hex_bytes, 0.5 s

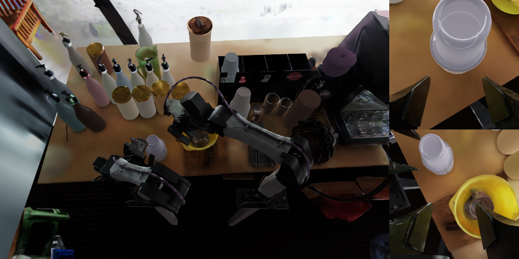R -63 773 408, -65 72 26, 37 1 93, 72. L -224 908 353, 39 53 75, 89 -1 -45, 87. Camera 986, -1 88 48, 100 2 0

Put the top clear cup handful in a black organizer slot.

85A78D9A89318886F52F276881084C80085E7F0000
